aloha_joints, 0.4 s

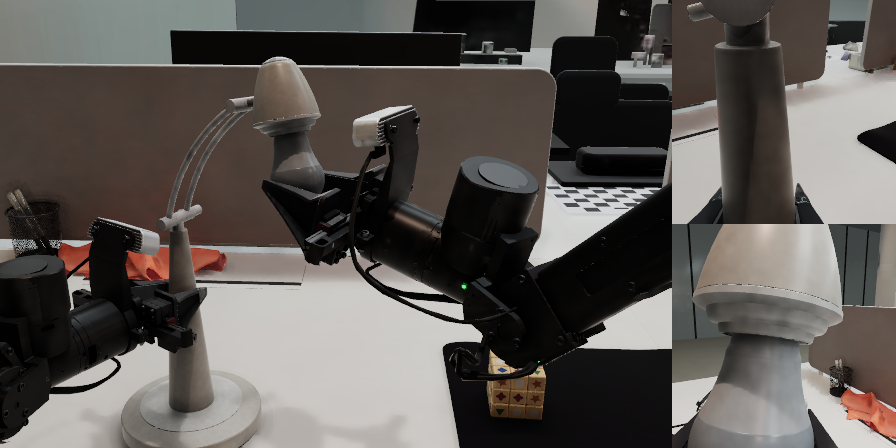R joints 40 87 43 62 -23 6, 301 37 307, 42 86 27, 90 -44 0, 48. L joints -13 87 21 67 20 2, 376 163 163, 85 -53 0, -53 -85 0, 31. Camera -300 -37 483, 94 5 -33, 6 -100 0
[-0.221, 1.522, 0.368, 1.175, 0.341, 0.027, 0.36, 0.701, 1.526, 0.756, 1.088, -0.396, 0.105, 0.55]

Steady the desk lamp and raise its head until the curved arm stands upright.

[-0.223, 1.531, 0.350, 1.093, 0.357, 0.042, 0.00, 0.758, 1.566, 1.059, 0.877, -0.334, 0.091, 0.04]
